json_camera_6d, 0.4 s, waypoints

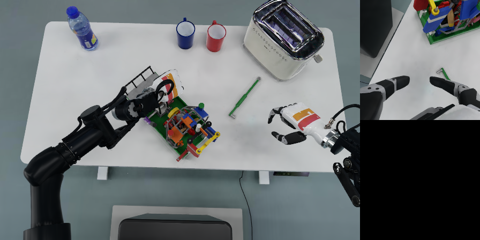R 271 22 827, -55 25 80, -34 -94 6, 26, tips -8 107 204, -9 157 208, -16 119 145, -37 123 145, -55 128 144. L -48 -98 948, -24 -2 97, 85 -49 20, 9, tips -17 129 182, -10 167 181, 1 134 131, 21 141 129, 39 150 128. Camera 1023, 0 -29 -96
{"right": {"position": [0.271, 0.022, 0.827], "rotation": [-0.764, 0.242, -0.598, -0.342, -0.938, 0.057], "gripper": 0.026, "thumb": [-0.008, 0.107, 0.204], "index": [-0.009, 0.157, 0.208], "middle": [-0.016, 0.119, 0.145], "ring": [-0.037, 0.123, 0.145], "little": [-0.055, 0.128, 0.144]}, "left": {"position": [-0.048, -0.098, 0.948], "rotation": [-0.471, -0.871, -0.139, 0.849, -0.490, 0.199], "gripper": 0.009, "thumb": [-0.017, 0.129, 0.182], "index": [-0.010, 0.167, 0.181], "middle": [0.001, 0.134, 0.131], "ring": [0.021, 0.141, 0.129], "little": [0.039, 0.150, 0.128]}}

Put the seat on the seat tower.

{"right": {"position": [0.270, 0.022, 0.827], "rotation": [-0.764, 0.241, -0.599, -0.342, -0.938, 0.058], "gripper": 0.030, "thumb": [-0.008, 0.108, 0.204], "index": [-0.009, 0.157, 0.207], "middle": [-0.016, 0.119, 0.145], "ring": [-0.037, 0.123, 0.145], "little": [-0.055, 0.128, 0.144]}, "left": {"position": [-0.047, -0.096, 0.950], "rotation": [-0.470, -0.872, -0.136, 0.849, -0.489, 0.200], "gripper": 0.000, "thumb": [-0.017, 0.129, 0.182], "index": [-0.010, 0.166, 0.181], "middle": [0.001, 0.134, 0.131], "ring": [0.021, 0.141, 0.129], "little": [0.039, 0.150, 0.128]}}
